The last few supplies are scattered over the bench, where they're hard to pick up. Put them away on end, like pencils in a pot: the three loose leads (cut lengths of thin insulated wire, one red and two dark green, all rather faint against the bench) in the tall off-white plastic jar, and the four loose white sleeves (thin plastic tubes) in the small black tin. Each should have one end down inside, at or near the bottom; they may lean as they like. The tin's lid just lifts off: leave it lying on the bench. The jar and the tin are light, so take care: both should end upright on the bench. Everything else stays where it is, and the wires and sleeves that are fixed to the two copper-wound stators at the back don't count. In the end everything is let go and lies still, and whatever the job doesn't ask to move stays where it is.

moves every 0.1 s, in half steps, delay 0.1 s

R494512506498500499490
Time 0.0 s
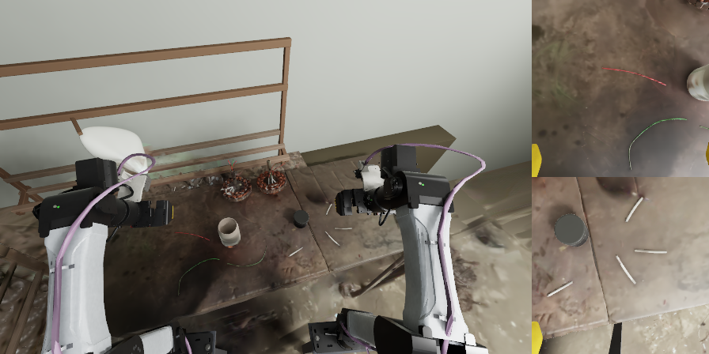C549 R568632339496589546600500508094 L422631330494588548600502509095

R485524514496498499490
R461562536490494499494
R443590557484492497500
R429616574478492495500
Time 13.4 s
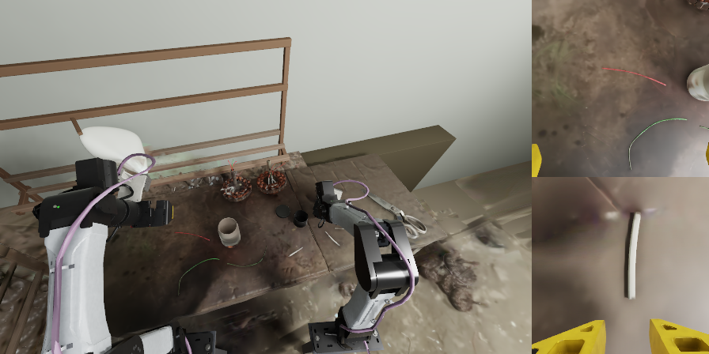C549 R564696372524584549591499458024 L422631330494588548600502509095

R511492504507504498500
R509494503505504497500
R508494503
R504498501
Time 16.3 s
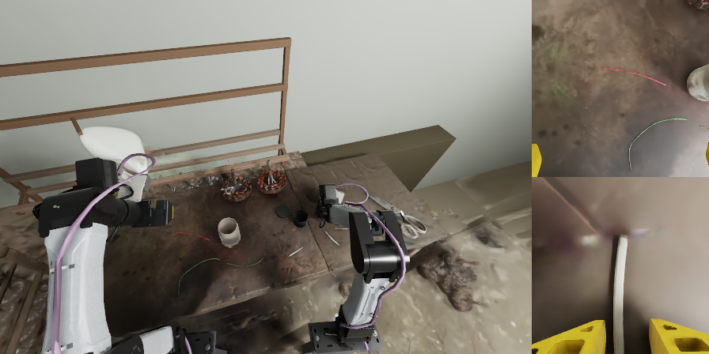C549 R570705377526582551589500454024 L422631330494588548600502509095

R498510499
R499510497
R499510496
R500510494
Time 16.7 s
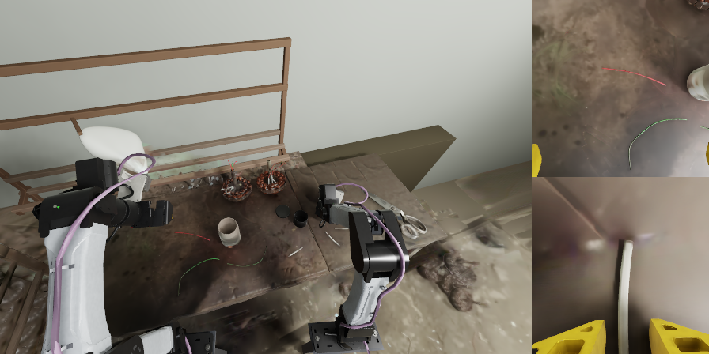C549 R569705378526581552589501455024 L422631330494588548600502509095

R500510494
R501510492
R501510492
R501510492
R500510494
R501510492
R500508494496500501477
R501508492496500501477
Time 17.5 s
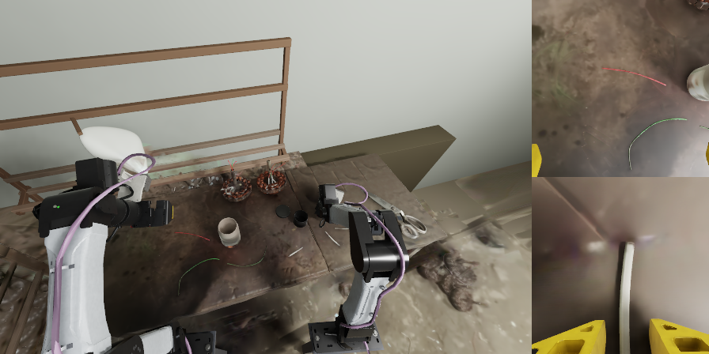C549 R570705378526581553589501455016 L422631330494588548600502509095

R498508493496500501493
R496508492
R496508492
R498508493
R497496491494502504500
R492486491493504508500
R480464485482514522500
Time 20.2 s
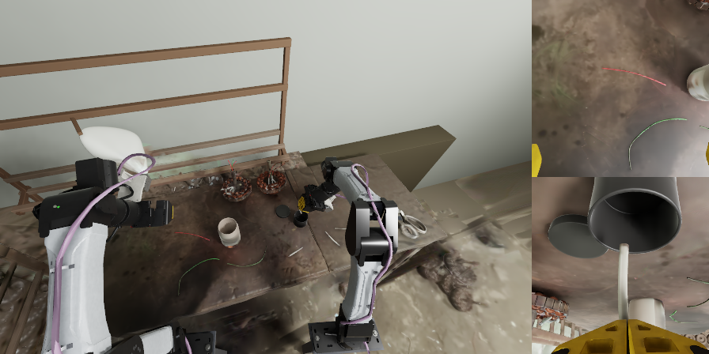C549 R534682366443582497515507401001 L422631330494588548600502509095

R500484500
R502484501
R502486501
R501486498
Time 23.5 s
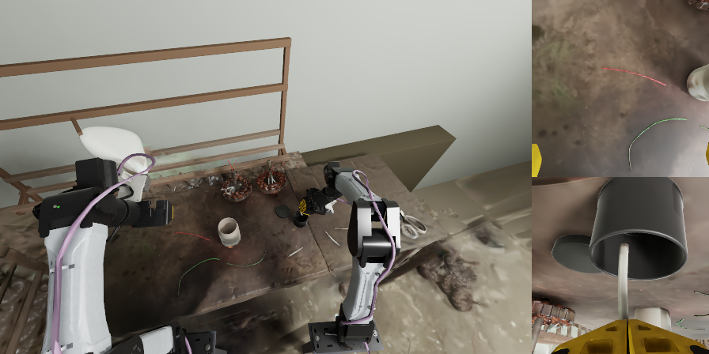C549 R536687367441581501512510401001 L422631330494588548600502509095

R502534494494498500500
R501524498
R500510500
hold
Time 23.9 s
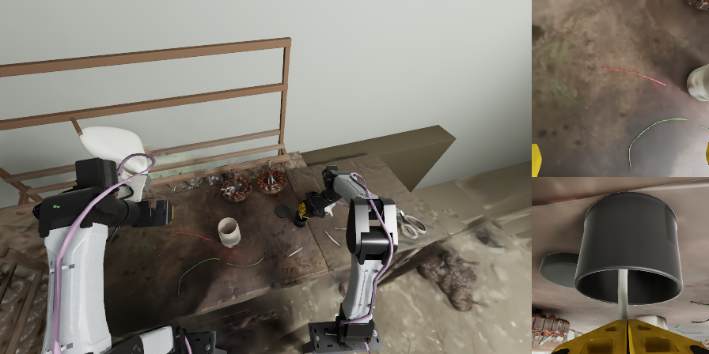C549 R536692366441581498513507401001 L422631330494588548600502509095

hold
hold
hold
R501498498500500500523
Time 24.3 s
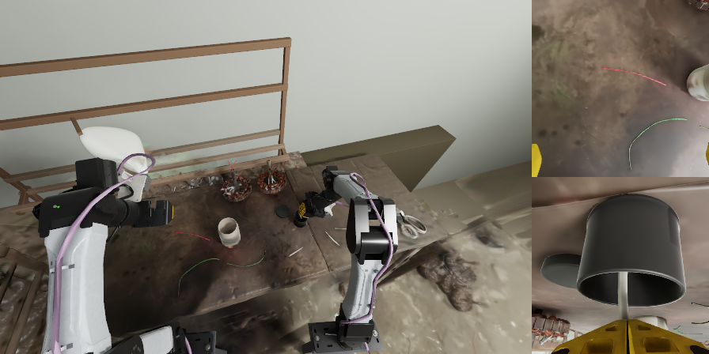C549 R536692366441581498513508401001 L422631330494588548600502509095

R501498498500500500523
R501498498500500500516
hold
hold
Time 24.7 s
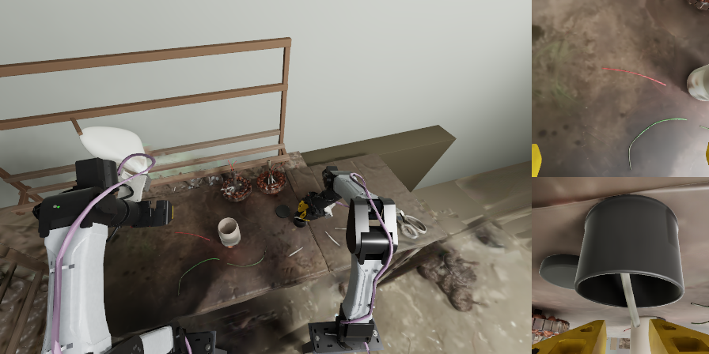C549 R536692366441581498513507401023 L422631330494588548600502509095

hold
hold
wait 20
R502484501
R506470500
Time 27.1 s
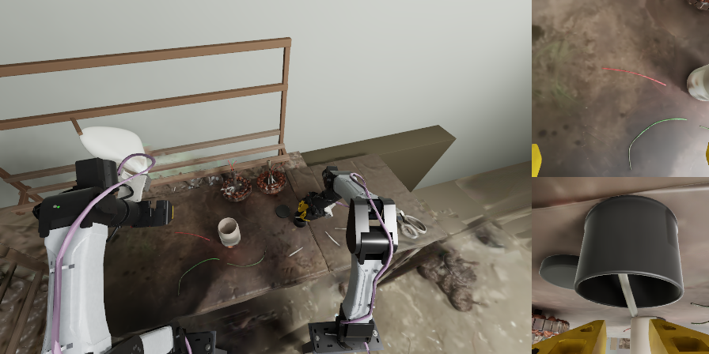C549 R536692366441581498513507401023 L422631330494588548600502509095

R522460499501504479500
R536452499503506459500
R554460497504510438500
R566476492502512425500
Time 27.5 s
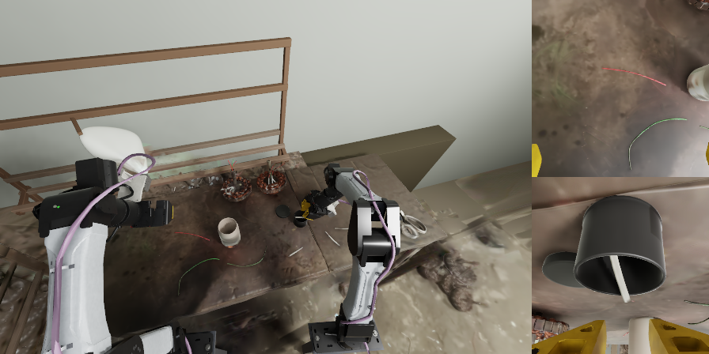C549 R540686365451587499512506401023 L422631330494588548600502509095

R571496488499514420500
R580506488499516415500
R588510489499518413500
R594508489500520410500
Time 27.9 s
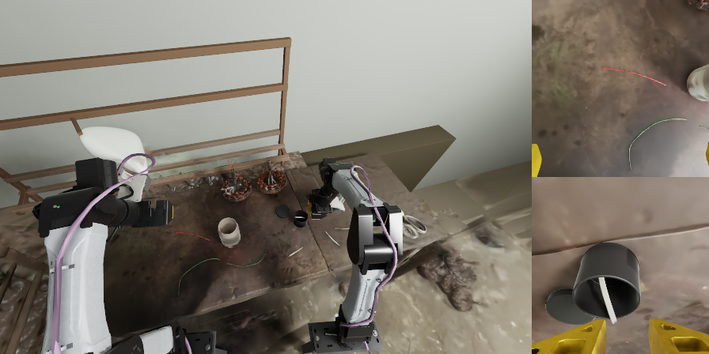C549 R548686362485599500510501400023 L422631330494588548600502509095

R597514486502520410500
R598518484503518408500
R595522487504518411500
R592524495507516414500
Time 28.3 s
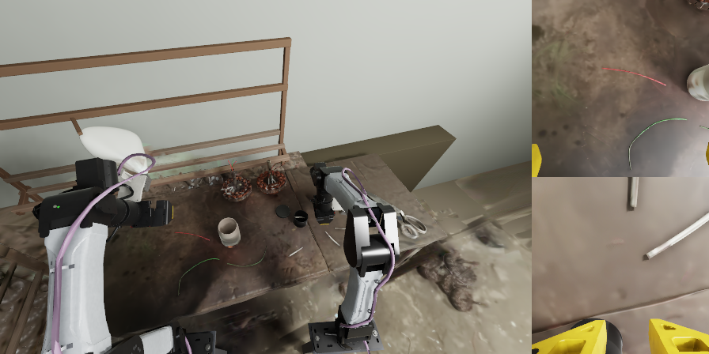C549 R559689358523597497503496400023 L422631330494588548600502509095

R579528503508514425500
R569536508508512437500
R549532512507508454500
R534526511505504466500
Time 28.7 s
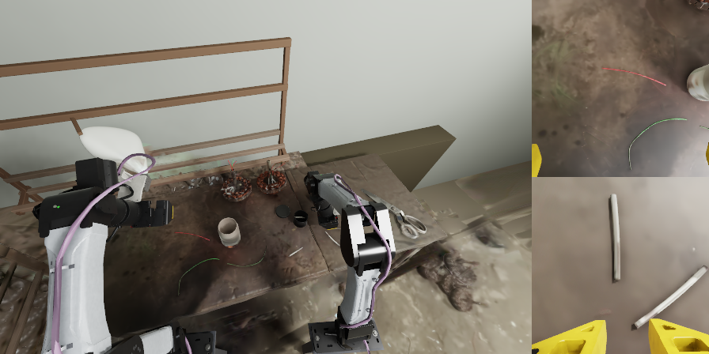C549 R568693356548588496497497400023 L422631330494588548600502509095

R523514514504502474500
R515512513504500480500
R511514510501500484500
R510514509501500484500
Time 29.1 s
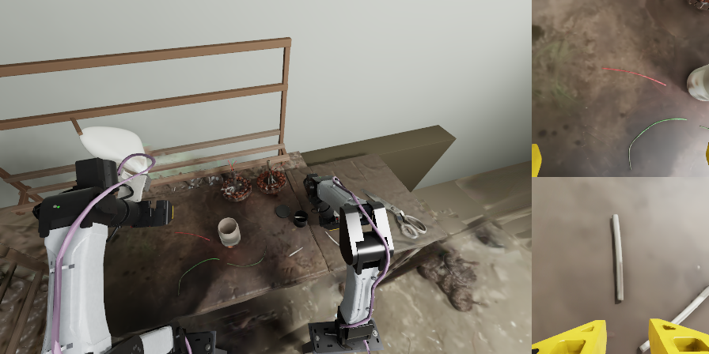C549 R570693357552586498496499400023 L422631330494588548600502509095

R510514508501500485500
R508512507500500487500
R506506506501500492500
R505500504
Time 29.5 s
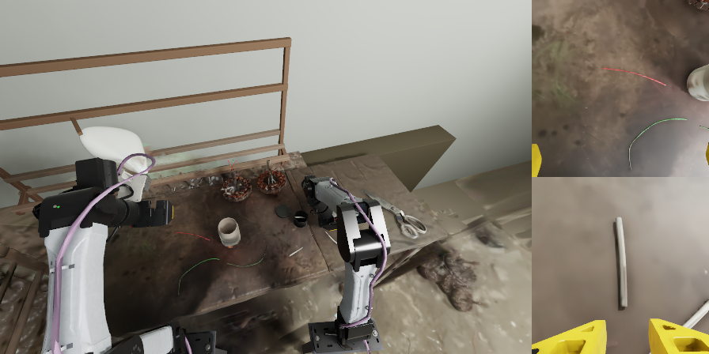C549 R571695358556583497496499400023 L422631330494588548600502509095

hold
hold
hold
hold
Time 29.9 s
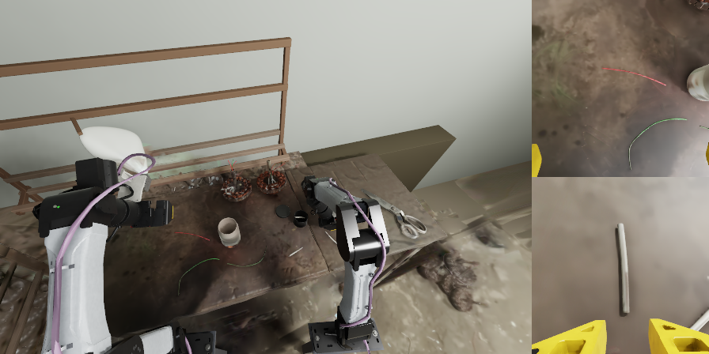C549 R571695358558582498496500400023 L422631330494588548600502509095

R509514499
R520528498
R527536496
R529536495
R528530499
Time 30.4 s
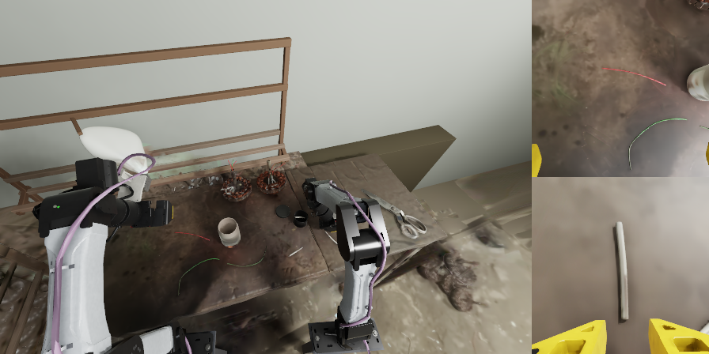C549 R573699357557582498496500400023 L422631330494588548600502509095

R523526501
R516518501
R511520499
R509520497
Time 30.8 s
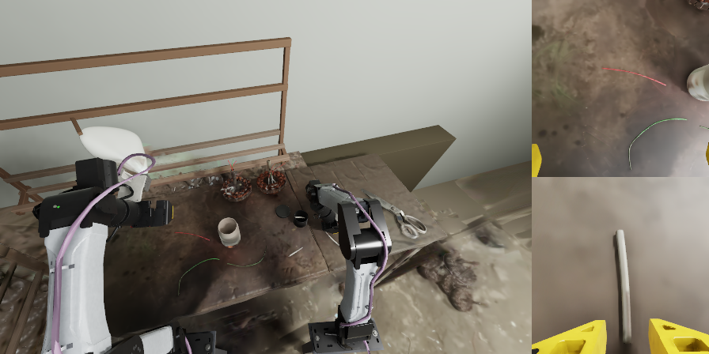C549 R575701358557582499496501400023 L422631330494588548600502509095

R508524494
R508524494
R508518496
R508512496
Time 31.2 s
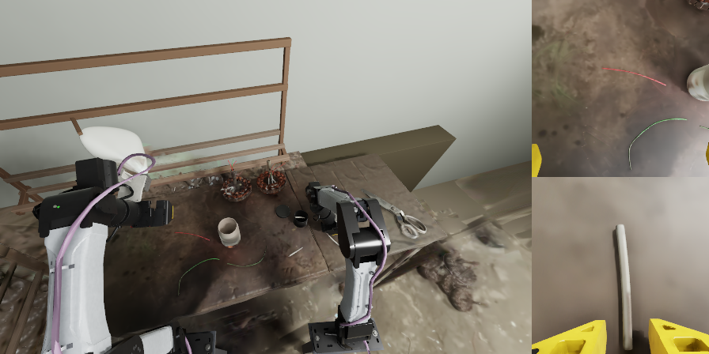C549 R575704358557582499496501400023 L422631330494588548600502509095

R508508496
R508506494
R508506494
R509506492
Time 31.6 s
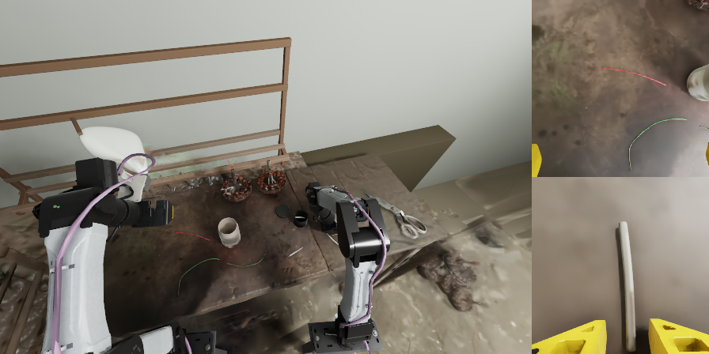C549 R575705358557582499496502400023 L422631330494588548600502509095

R506504494
R504504493
R504504495
R502504494
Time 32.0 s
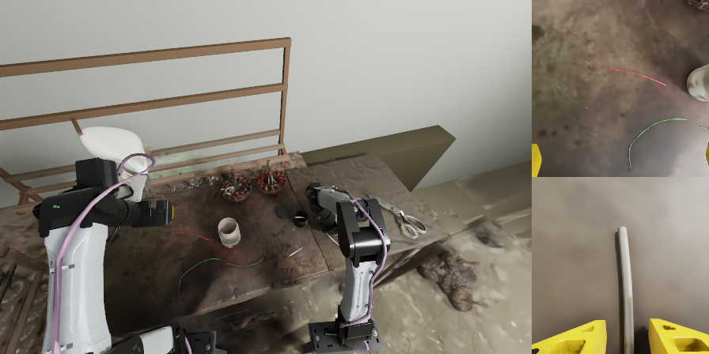C549 R576705358558582499497501400023 L422631330494588548600502509095

R501504496
R499504496
R499504497
R499504496499502502477
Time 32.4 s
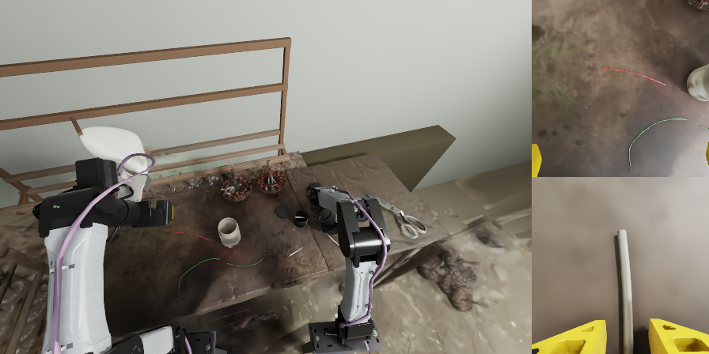C549 R576705358558581499498501400023 L422631330494588548600502509095

R499504497499502504477
R496504501501502504492
R495504503
R495504503
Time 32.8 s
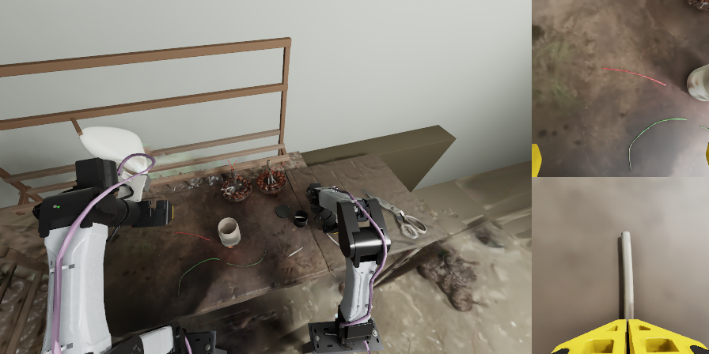C549 R577705357559581498497499400001 L422631330494588548600502509095

R495504503
R491492503502502507500
R486482504503502511500
R468454508505504531500
R448428512506506551500
R425404515510506566500
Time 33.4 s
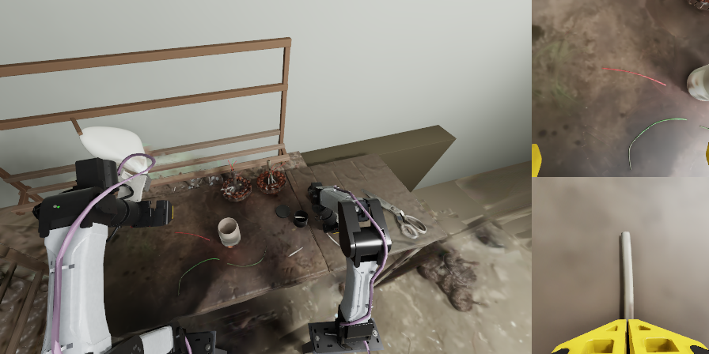C549 R576704357551586495494498400001 L422631330494588548600502509095

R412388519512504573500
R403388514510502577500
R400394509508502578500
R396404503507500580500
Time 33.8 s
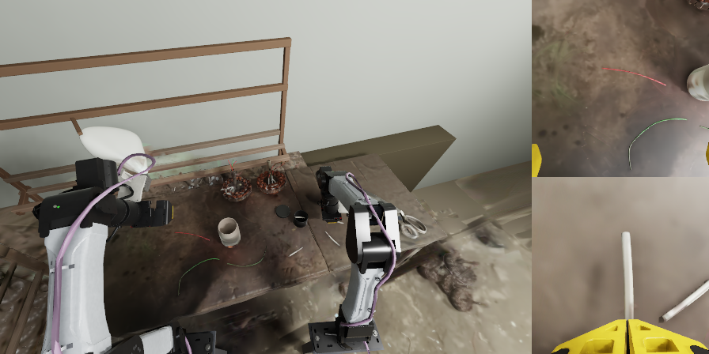C549 R565691362518598500490501401000 L422631330494588548600502509095

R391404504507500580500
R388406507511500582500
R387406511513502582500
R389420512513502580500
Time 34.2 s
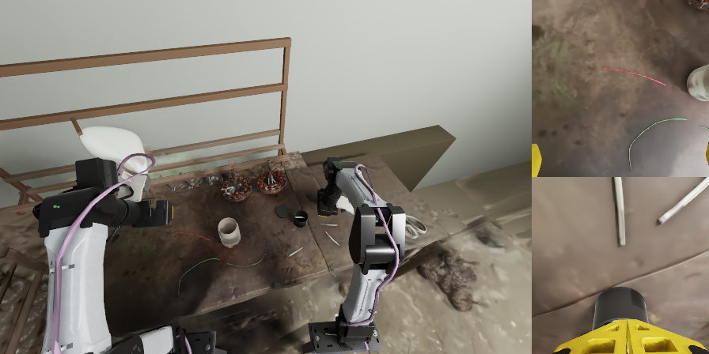C549 R553684363486599500487498401000 L422631330494588548600502509095

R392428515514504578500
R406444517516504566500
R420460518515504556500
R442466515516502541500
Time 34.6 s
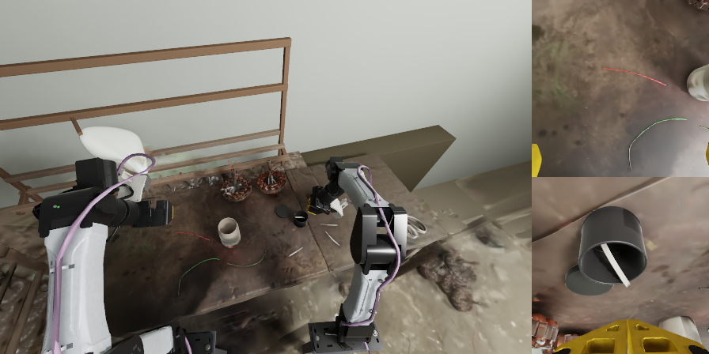C549 R540682364452588501485493401000 L422631330494588548600502509095

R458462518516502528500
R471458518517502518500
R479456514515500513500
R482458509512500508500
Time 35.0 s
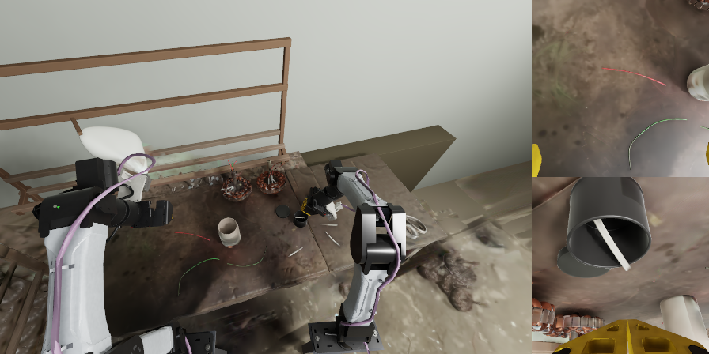C549 R536682365444583504484494401000 L422631330494588548600502509095

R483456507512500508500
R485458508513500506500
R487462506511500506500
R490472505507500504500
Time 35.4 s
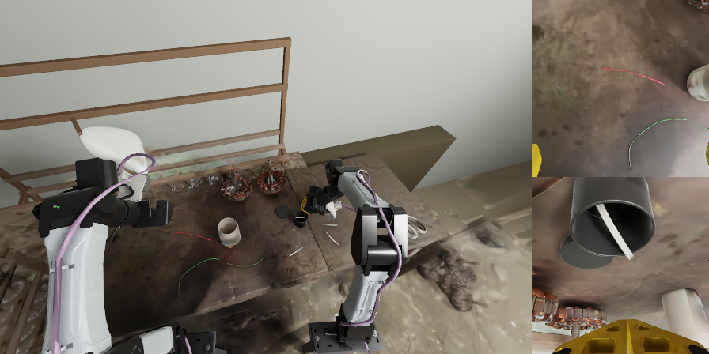C549 R536680365443582506484496401000 L422631330494588548600502509095

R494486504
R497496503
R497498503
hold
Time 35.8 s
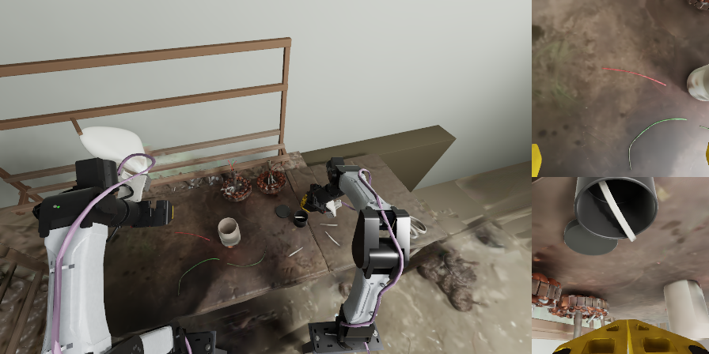C549 R535677366442581508483498401000 L422631330494588548600502509095

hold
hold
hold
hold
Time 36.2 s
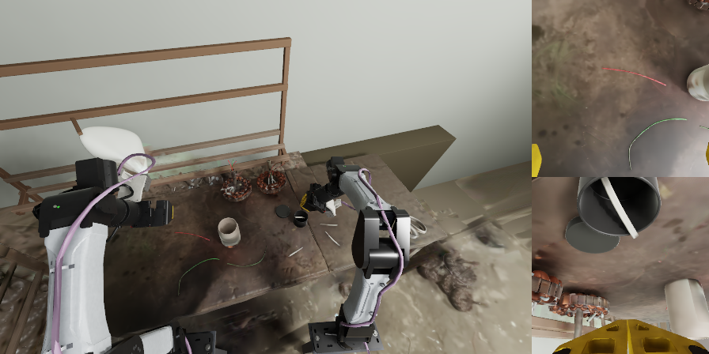C549 R535677366441581509484499401000 L422631330494588548600502509095

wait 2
R511508499498500493523
R518514497498500487523
R542524493494498466517
R565536488490498448500
R581542485489498431500
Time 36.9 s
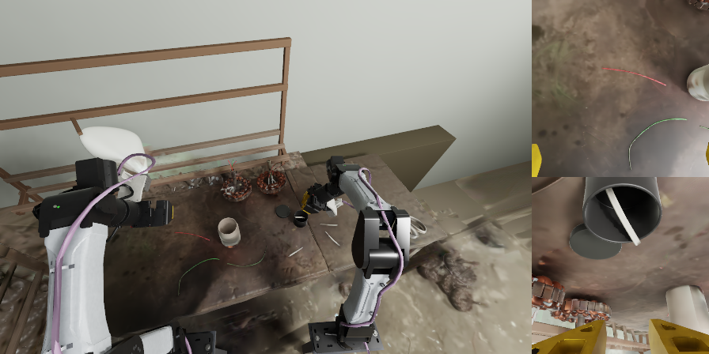C549 R537677366447584509483500401023 L422631330494588548600502509095

R589552479485498424500
R595562474481498418500
R599564476480498415500
R600572478481500416500
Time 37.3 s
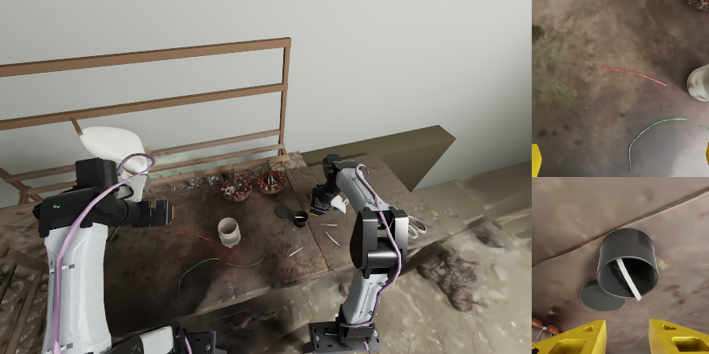C549 R547681365476597506485502401023 L422631330494588548600502509095

R597574480483500418500
R587574480485502432500
R575574483485502442500
R559560488490502459500
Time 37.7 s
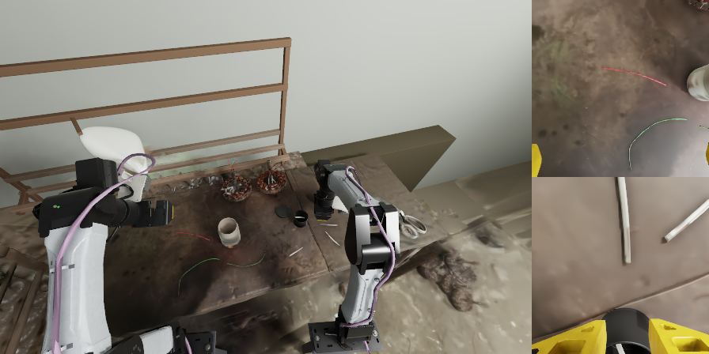C549 R558690363511599500486501401023 L422631330494588548600502509095

R545544492493502470500
R532528492494502479500
R526524492495502484500
R521524488492502485500
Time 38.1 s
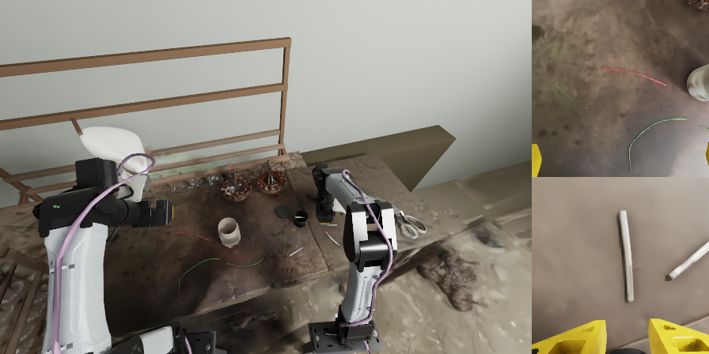C549 R561693363518598500486502401023 L422631330494588548600502509095

R519524487492500487500
R519524487491500489500
R517524487491500489500
R515522486492500491500
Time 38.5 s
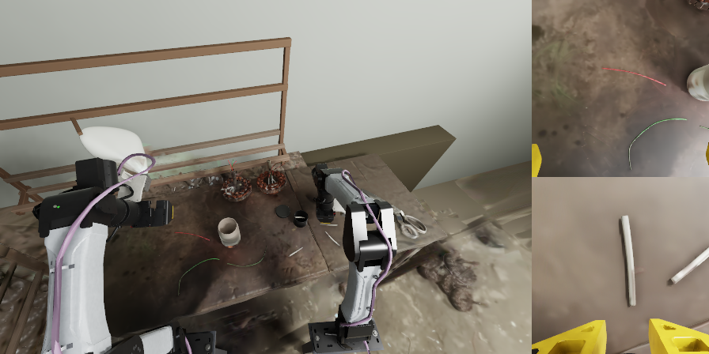C549 R562694363521598499486502401023 L422631330494588548600502509095

R511514491494500494500
R508504496
R504498501
hold
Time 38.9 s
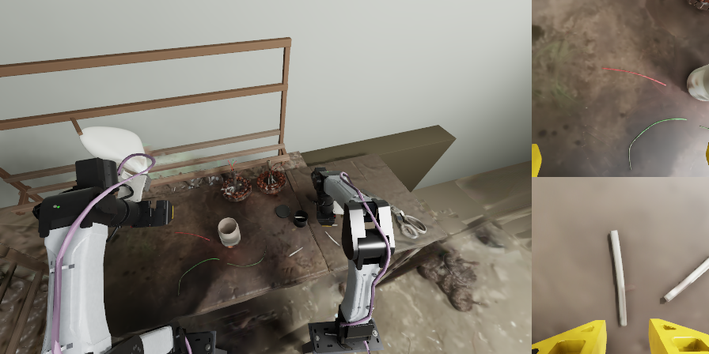C549 R563696361524597496486499401023 L422631330494588548600502509095

hold
hold
hold
hold
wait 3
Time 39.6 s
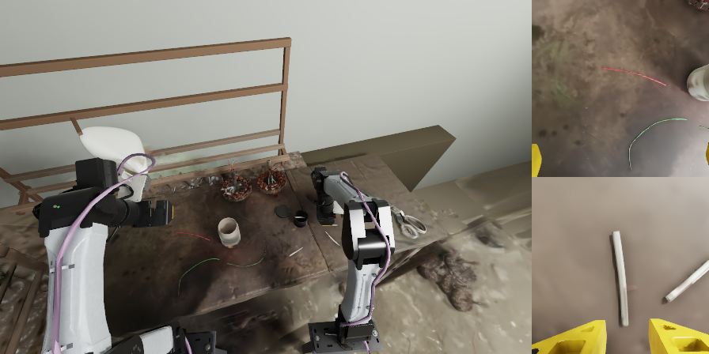C549 R563696362524597497486500401023 L422631330494588548600502509095

hold
hold
hold
hold
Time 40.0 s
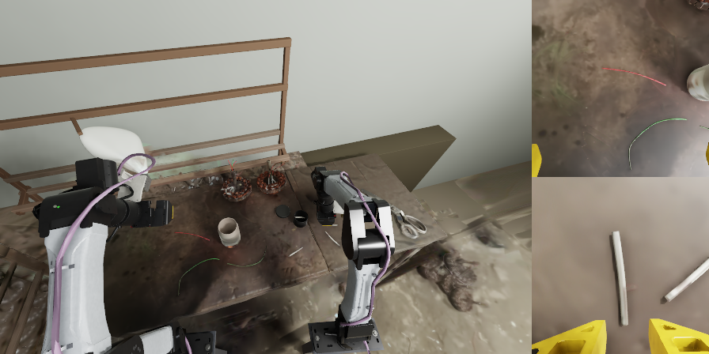C549 R563696362524597496486500401023 L422631330494588548600502509095

R496518501
R496530501
R494540500502498501500
R494544500
R494540500
R492532504
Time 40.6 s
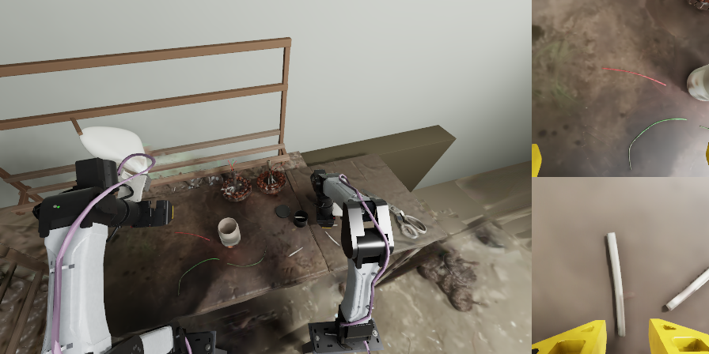C549 R563700361524597496486499401023 L422631330494588548600502509095

R492528504
R493528502
R494530500
R494532498
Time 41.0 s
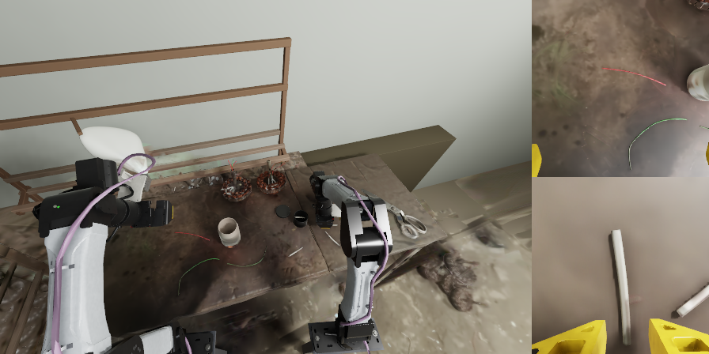C549 R563703362524597497486500401023 L422631330494588548600502509095

R494528498
R494522498
R494516498
R495514496
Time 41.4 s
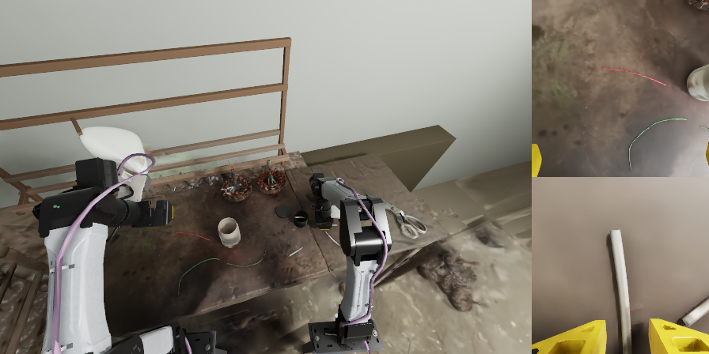C549 R563704362524597497486500401023 L422631330494588548600502509095

R495512496
R495512496
R495510496
R498506499
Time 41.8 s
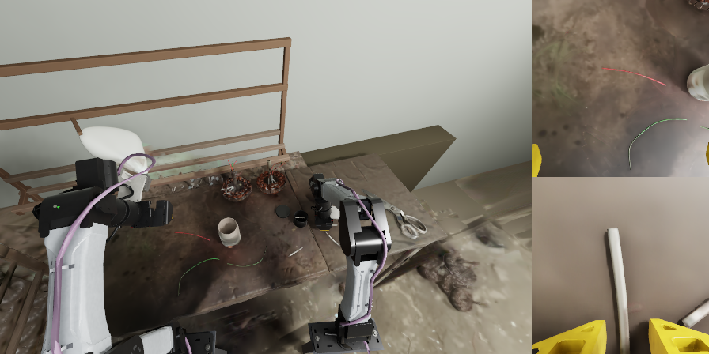C549 R562705362524597497487500401023 L422631330494588548600502509095

R498504499
R498504499
R498504499500500500477
R498504499500500500477
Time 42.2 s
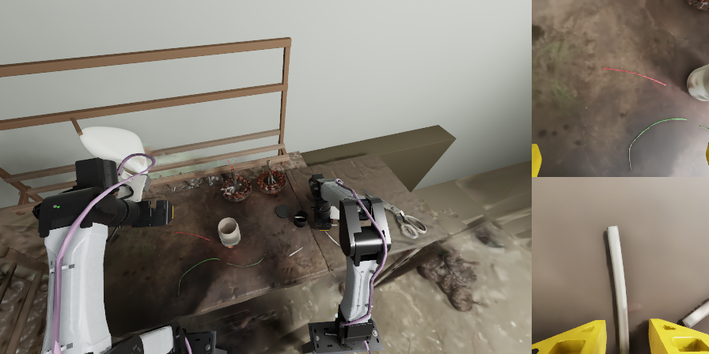C549 R562705361524597497487500401016 L422631330494588548600502509095

R499504502500500500492
R501504503
R501504503
R501504503
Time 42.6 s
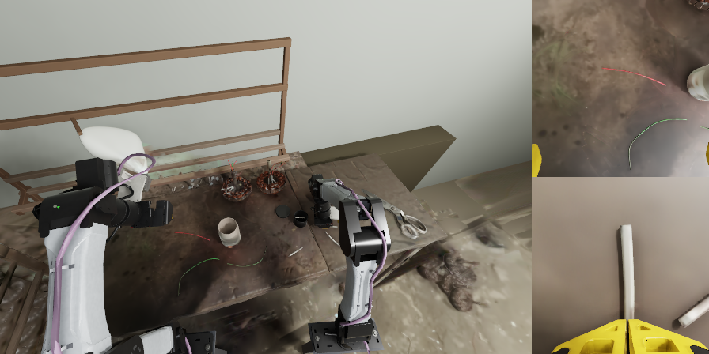C549 R562705361524597497487500401001 L422631330494588548600502509095

R499492502501500504500
R496482501499500508500
R482454503503502528500
R466428508507504549500
R453404510510504564500
R442386510512504573500
R437378506514502578500
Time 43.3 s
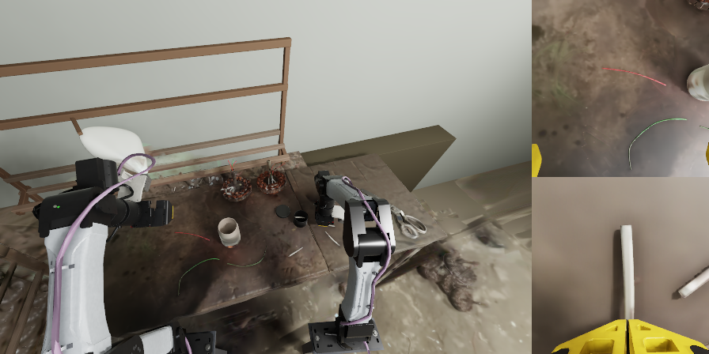C549 R558700363500600498483498401001 L422631330494588548600502509095

R434378503513500580500
R431386498513500582500
R426388501513500582500
R423392502515502583500
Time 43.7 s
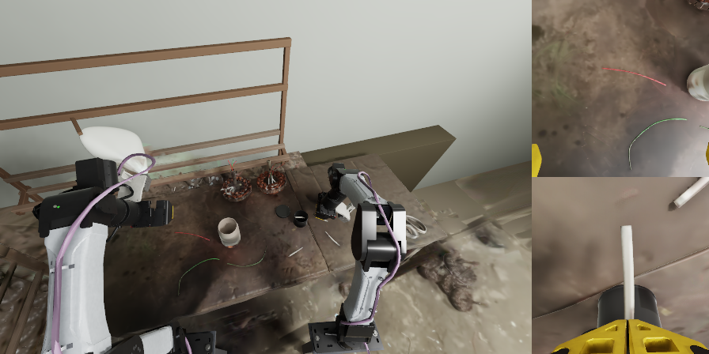C549 R551691364469595502481496402001 L422631330494588548600502509095

R422392506517502583500
R428404508519502582500
R432418507520504580500
R443440506518502567500
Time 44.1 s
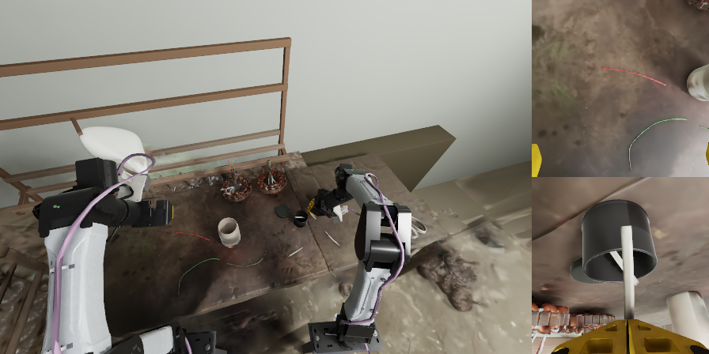C549 R542684365437577506480491403001 L422631330494588548600502509095

R453450510519504557500
R468452515518502540500
R479456512516502528500
R489454513515502520500
